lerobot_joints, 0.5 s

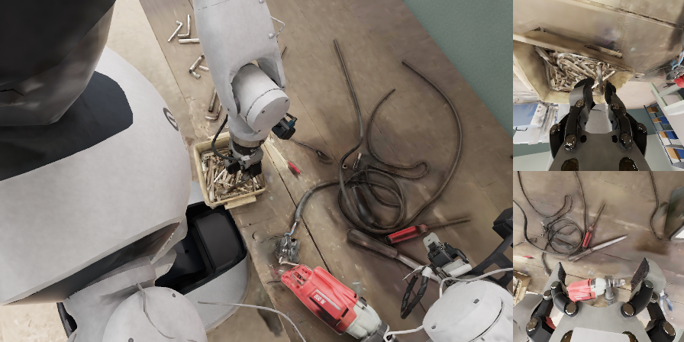R joints -46 -18 72 -114 -15 15 80, 460 -348 220, 55 14 -82, 26 -97 1, 120. L joints -37 -84 41 -115 -122 37 -1, 222 -3 67, -18 -14 -97, 21 -97 11, 18. Camera 145 -233 775, 14 30 -94, 91 -42 0
{"right_j1.pos": -46.3, "right_j2.pos": -18.2, "right_j3.pos": 71.7, "right_j4.pos": -114.0, "right_j5.pos": -15.2, "right_j6.pos": 14.6, "right_j7.pos": 79.7, "right_grip.pos": 100, "left_j1.pos": -37.2, "left_j2.pos": -83.9, "left_j3.pos": 40.9, "left_j4.pos": -115.1, "left_j5.pos": -122.1, "left_j6.pos": 36.5, "left_j7.pos": -1.1, "left_grip.pos": 15}

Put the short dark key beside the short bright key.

{"right_j1.pos": -46.3, "right_j2.pos": -18.2, "right_j3.pos": 71.7, "right_j4.pos": -114.0, "right_j5.pos": -15.2, "right_j6.pos": 14.6, "right_j7.pos": 79.7, "right_grip.pos": 100, "left_j1.pos": -36.2, "left_j2.pos": -84.7, "left_j3.pos": 41.3, "left_j4.pos": -114.9, "left_j5.pos": -123.4, "left_j6.pos": 35.4, "left_j7.pos": 0.7, "left_grip.pos": 15}
